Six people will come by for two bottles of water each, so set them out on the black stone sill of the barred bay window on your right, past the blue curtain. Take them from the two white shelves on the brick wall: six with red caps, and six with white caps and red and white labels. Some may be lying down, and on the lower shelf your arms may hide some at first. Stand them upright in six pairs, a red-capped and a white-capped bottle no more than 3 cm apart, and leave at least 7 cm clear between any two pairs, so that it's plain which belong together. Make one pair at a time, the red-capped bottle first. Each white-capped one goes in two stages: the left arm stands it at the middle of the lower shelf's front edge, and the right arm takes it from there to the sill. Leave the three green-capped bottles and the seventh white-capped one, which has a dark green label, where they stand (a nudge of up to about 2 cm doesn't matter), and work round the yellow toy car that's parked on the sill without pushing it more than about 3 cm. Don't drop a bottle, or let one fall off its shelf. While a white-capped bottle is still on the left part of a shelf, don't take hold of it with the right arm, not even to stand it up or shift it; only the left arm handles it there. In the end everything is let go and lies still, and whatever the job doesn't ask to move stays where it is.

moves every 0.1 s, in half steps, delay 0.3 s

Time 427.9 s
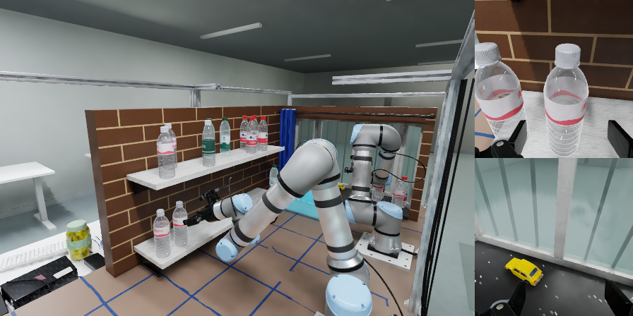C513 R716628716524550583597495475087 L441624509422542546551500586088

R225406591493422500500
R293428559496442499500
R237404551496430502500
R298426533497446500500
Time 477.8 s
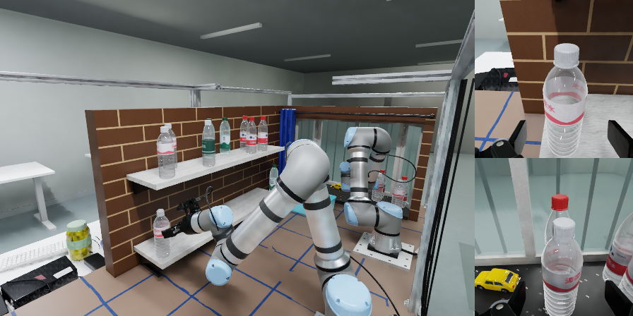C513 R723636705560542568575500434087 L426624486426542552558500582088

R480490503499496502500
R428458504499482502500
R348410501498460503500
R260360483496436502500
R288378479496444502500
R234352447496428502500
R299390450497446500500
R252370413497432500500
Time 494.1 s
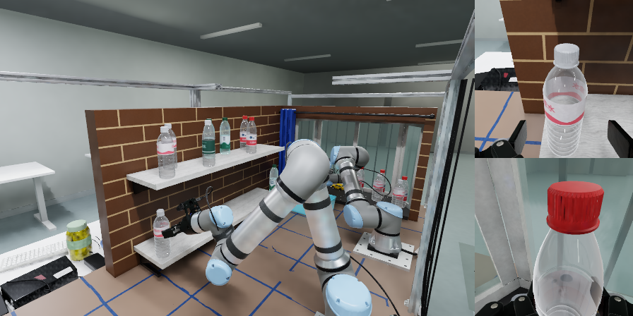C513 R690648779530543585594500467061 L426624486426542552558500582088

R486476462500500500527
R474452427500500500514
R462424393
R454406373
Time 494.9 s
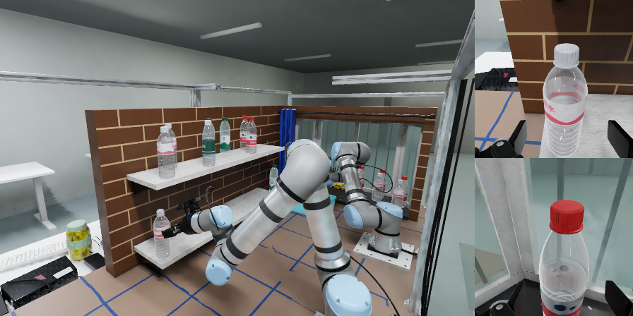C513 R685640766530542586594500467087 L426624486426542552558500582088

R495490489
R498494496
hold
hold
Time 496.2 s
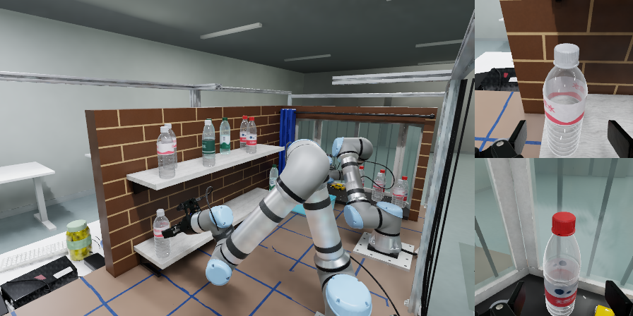C513 R683636761530542586594500467087 L426624486426542552558500582088

L481508513
L437530543
L397556573
L389566585
L410556568
L443538547
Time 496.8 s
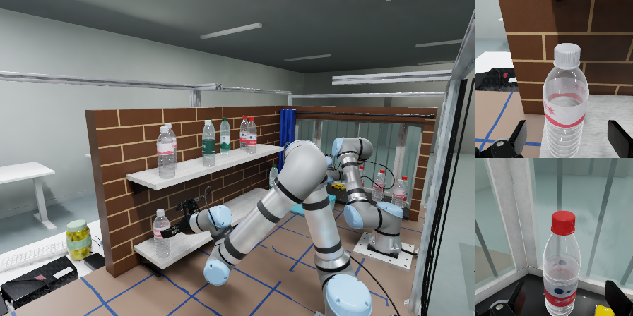C513 R684636761530542586594500467087 L422626489426543552558500581088

L468522526
L485512514
L492506507
L498502503
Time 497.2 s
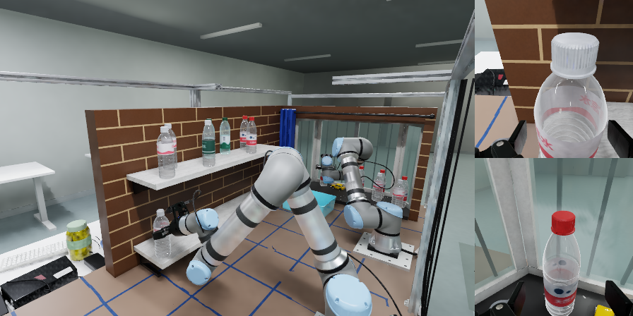C513 R684636761530542586594500467087 L412632496426543552558500581088

hold
hold
hold
hold
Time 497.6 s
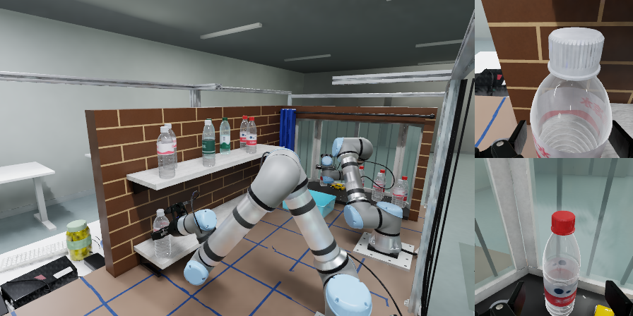C513 R684636761530542586594500467087 L411633497426542552558500581088

L500500500500500500460
L500500500500500500460
L500500500500500500460
hold
L500500500500500500460
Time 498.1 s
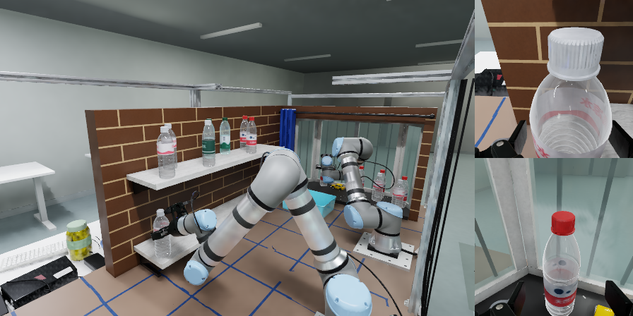C513 R684636761530542586594500467087 L411633497426542552558500582088

L500500500500500500460
L505482496500500500460
L510464493500500500460
L537444473
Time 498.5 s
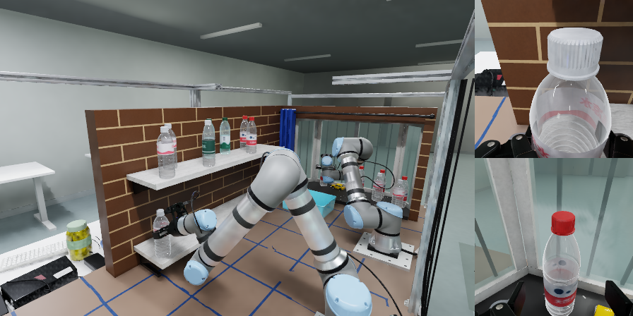C513 R684636761530542586594500467087 L411633497426542552558500581065

L563424454
L586414439
L602410428
L611408423
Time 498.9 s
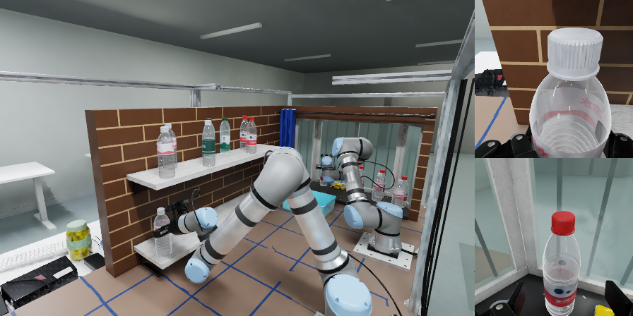C513 R684636761530542586594500467087 L413629496426543552558500582065

L613408419
L588430438
L561452458
L535472476
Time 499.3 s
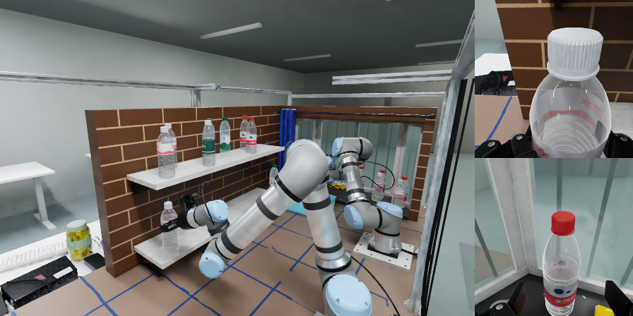C513 R684636761530542586594500467087 L425618487426543552558500582065

L518486489
L507492498
hold
L495502504
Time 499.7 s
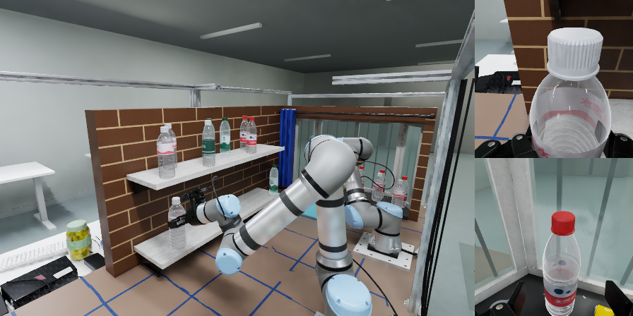C513 R684636761530542586594500467087 L433613481426543552558500582065

L492504504
L492504504
L492504504
L495502504
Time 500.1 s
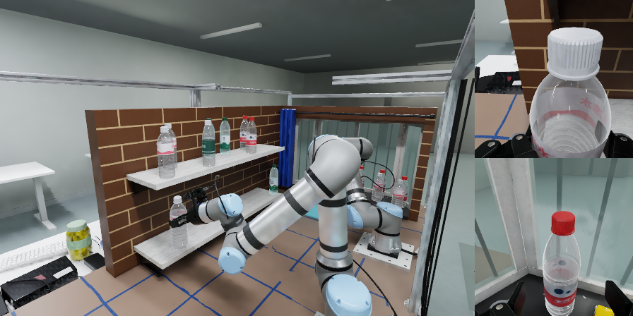C513 R684636761530542586594500467087 L434612481426542552558500582065

hold
hold
hold
hold
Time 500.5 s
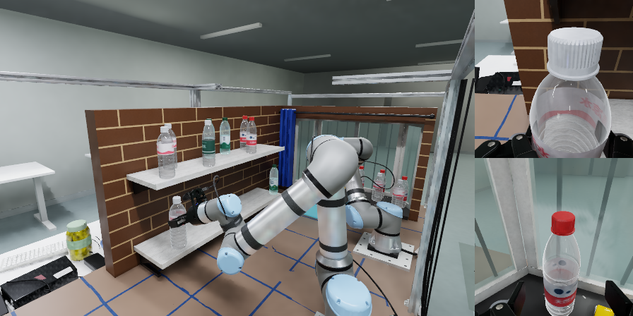C513 R684636761530542586594500467087 L433612482426542552558500581065

hold
L502500511
L503506550500504500490
L507512609500508497490
L518522682500514497490
L538534756498518496490
L537530718497516498490
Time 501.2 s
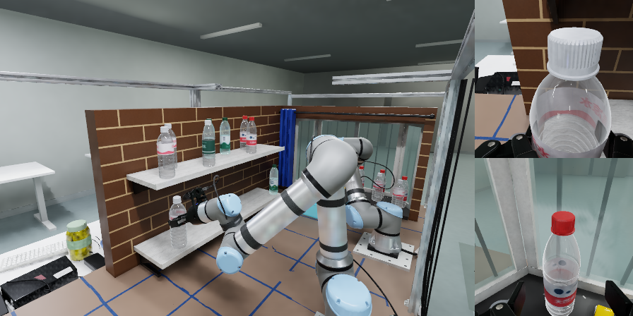C513 R684636761530542586594500467087 L433613485427542553559500581065

L567538764498518499490
L555530699498514499490
L593540749500516500490
L577530690500512500490
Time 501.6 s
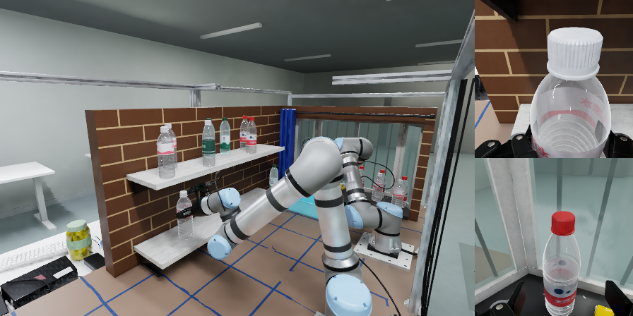C513 R684636761530542586594500467087 L436616512431544557564500577065

L622542743499516502490
L599532686499512502490
L644544729499516502490
L616534674502512501490
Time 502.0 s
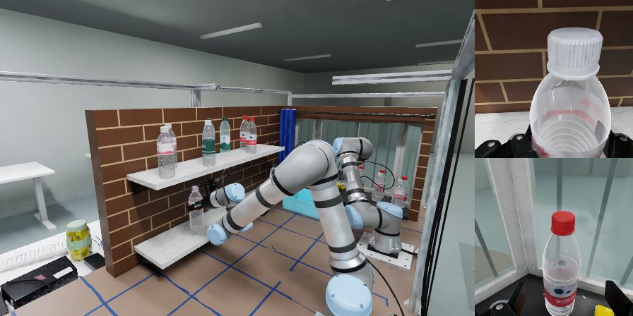C513 R684636761530542586594500467087 L446620538435544561568500573065

L656542703502514501490
L681548709503514502490
L650538667502512501490
L653538654502512501490
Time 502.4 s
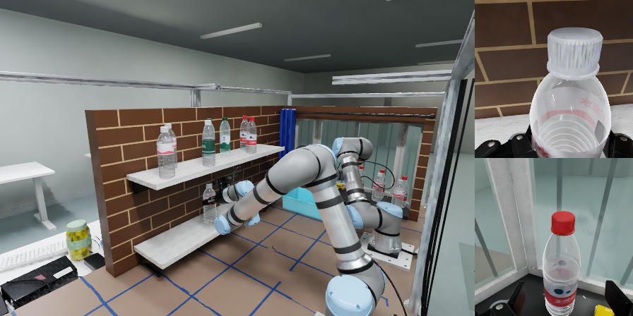C513 R684636761530542586594500467087 L459624560438544565572500569065

L622530614502508501490
L588522579502506501490
L556514549
L531508525
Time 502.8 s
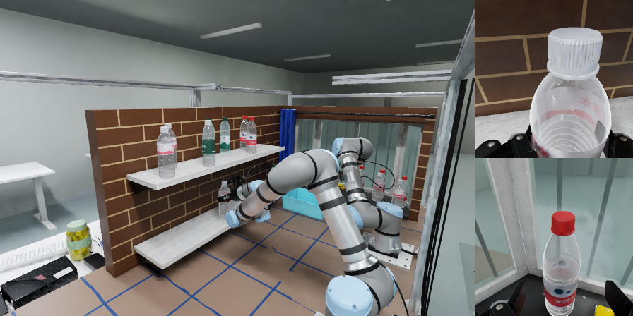C513 R684636761530542586594500467087 L480629583441543569576500565065

L513504512
L506504505
L503502502
hold
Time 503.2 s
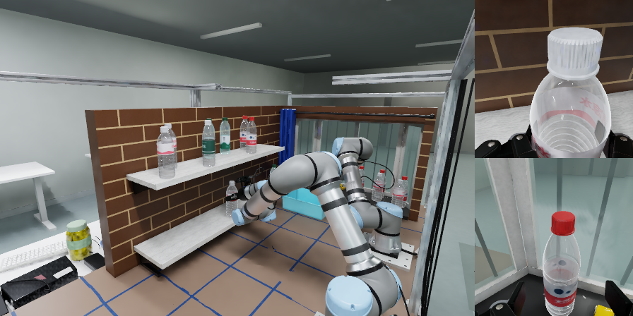C513 R684636761530542586594500467087 L486631589442542570577500564065

hold
hold
hold
hold
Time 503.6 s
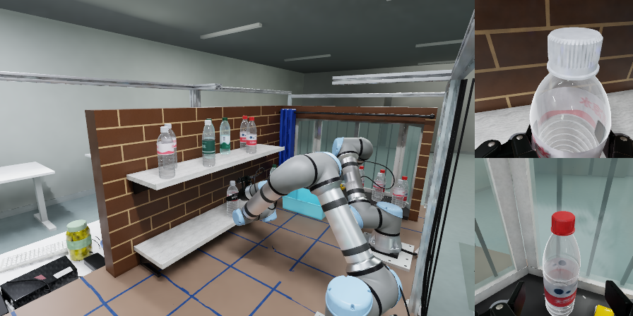C513 R684636761530542586594500467087 L487631590442542570577500564065

L498506499
L497510500
L497514500
L498516499
L498512499
L498508499
L498506499500500500523
L500504497498500499523
L501504498498500499523
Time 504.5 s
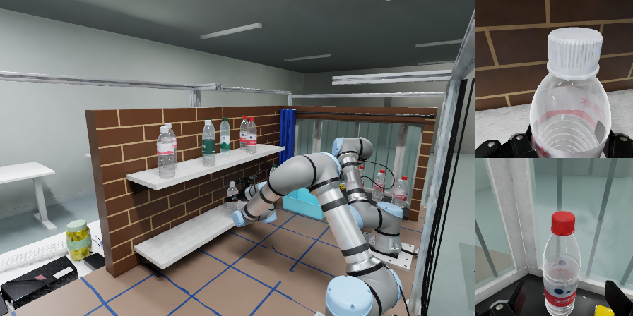C513 R684636761530542586594500467087 L487633590442542570577500564065

L501502498498500499523
L525476469498500499522
L548450441500500500506
L571424413
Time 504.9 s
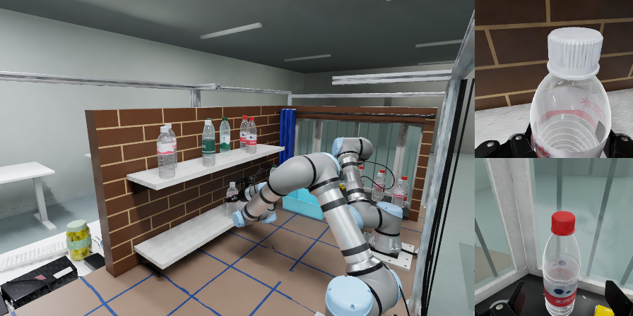C513 R684636761530542586594500467087 L486633590442542570577500564082

L587408398
L571424416
L551446441
L530470465
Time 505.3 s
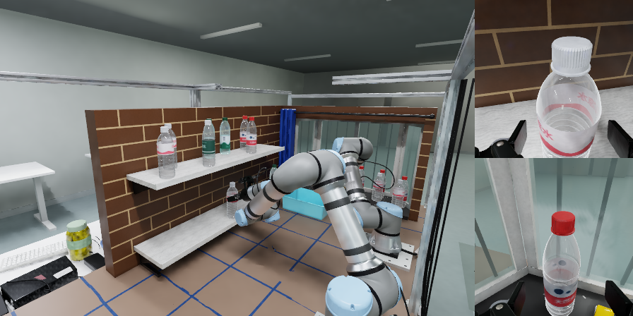C513 R684636761530542586594500467087 L492627582442543570577500564088

L515484483
L508492493
L504496498
hold
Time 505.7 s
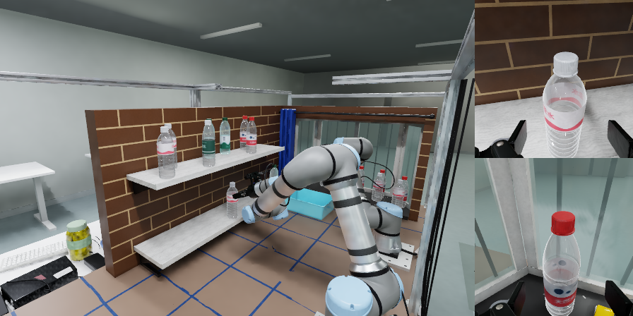C513 R684636761530542586594500467087 L498621575442543570577500564088

hold
L498502503
L498502503
L498502503
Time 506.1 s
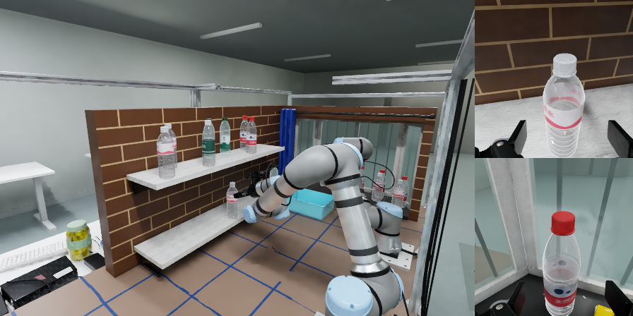C513 R684636761530542586594500467087 L499620575442542570577500564088

L498502503
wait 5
L496488492
L483456475500496500500
L467408446500492500500
L453354409500488500500
L445306368500484500500
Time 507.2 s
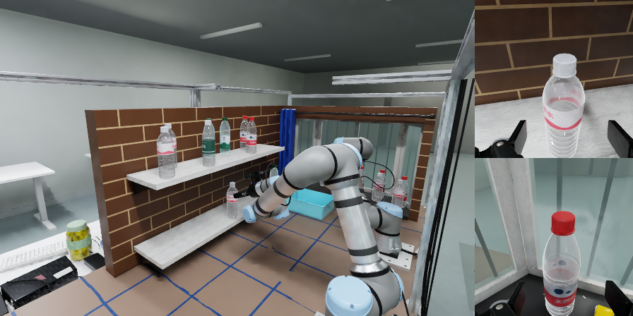C513 R684636761530542586594500467087 L498620575442542570577500564088

L457338387500486500500
L462316356500484500500
L472304328500482500500
L481344357500486500500
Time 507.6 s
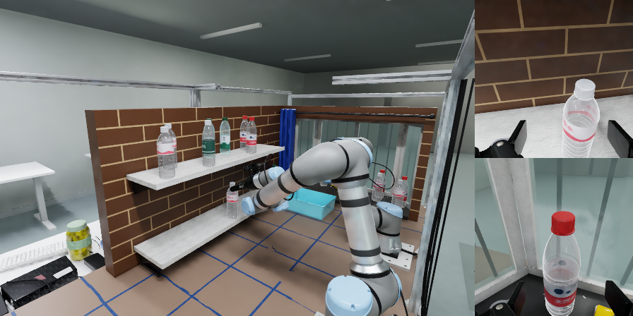C513 R684636761530542586594500467087 L492602564439542566573500568088

L492332328500484500500
L507334312500482500500
L521334295500480500500
L522374335500484500500
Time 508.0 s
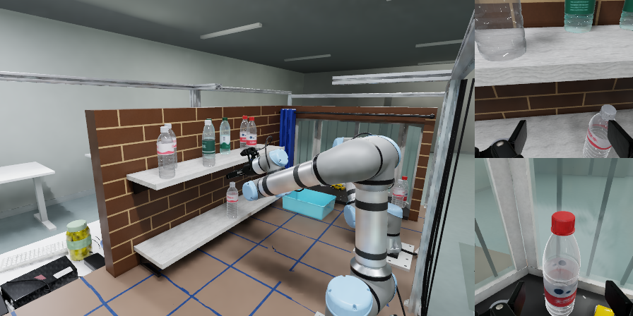C513 R684636761530542586594500467087 L489581546434542562569500573088

L531390342500486500500
L535414364500488500500
L530434391500490500500
L524456423500494500500
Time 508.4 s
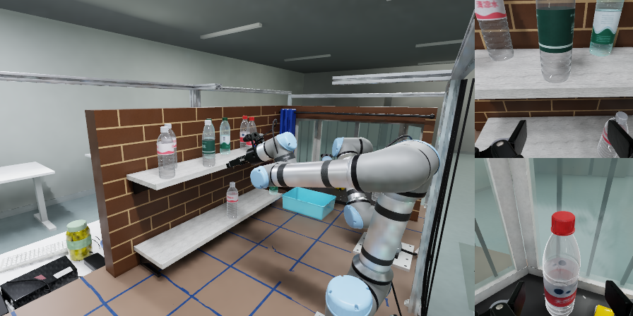C513 R684636761530542586594500467087 L490563524430542557563500577088

L515474452
L509488474
L505494486
L502498494
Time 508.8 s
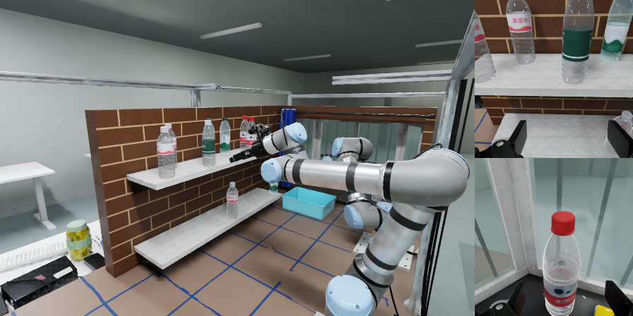C513 R684636761530542586594500467087 L494555512428542555560500580088

hold
hold
hold
L488494506500498500500
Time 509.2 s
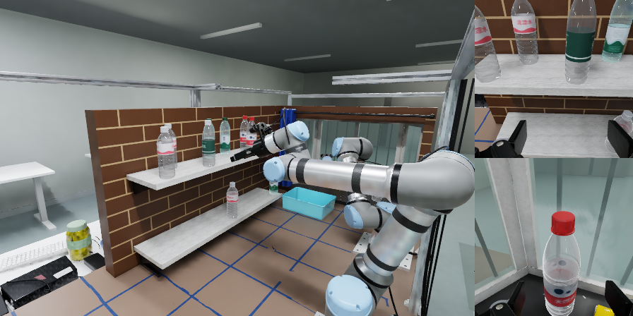C513 R684636761530542586594500467087 L494554510428542555560500580088

L454474519500494500500
L401446537500488500500
L343420556500480500500
L288404570500474500500
L321422558500478500500
L295426560500476500500
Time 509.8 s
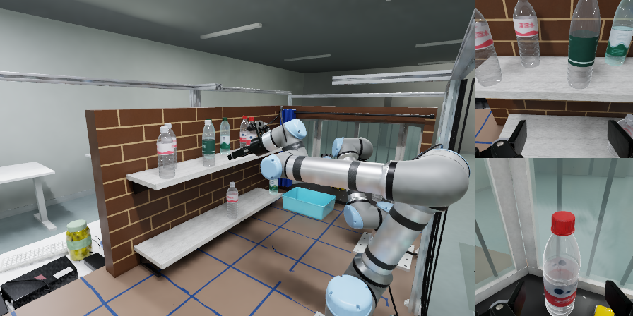C513 R684636761530542586594500467087 L487551513426542552558500582088

L281436558500476500500
L270442557500474500500
L280454550500476500500
L322470536500480500500
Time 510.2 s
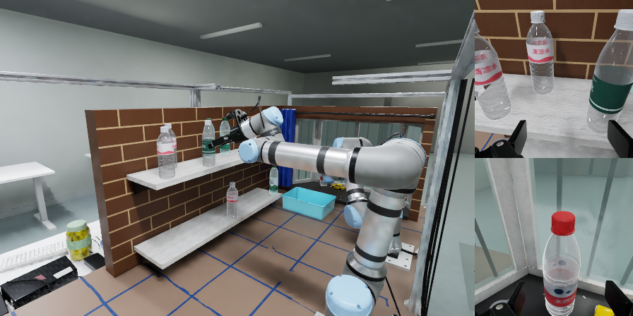C513 R684636761530542586594500467087 L463541521421543545549500587088

L379484523502486501500
L428492514502492501500
L462496507
L481498506
